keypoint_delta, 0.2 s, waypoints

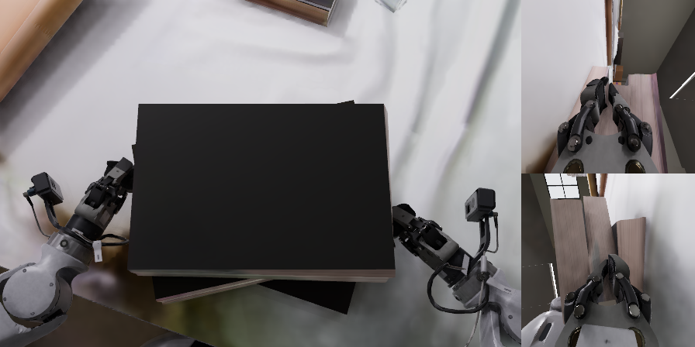R 221 793 141, -68 18 71, 12 98 -13, 0. L -234 800 223, 43 14 89, 6 -99 13, 0. Camera 877, 0 97 25, 100 0 0

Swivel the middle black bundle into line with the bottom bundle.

R494500498500501498500501498 L503499501501500500501500500
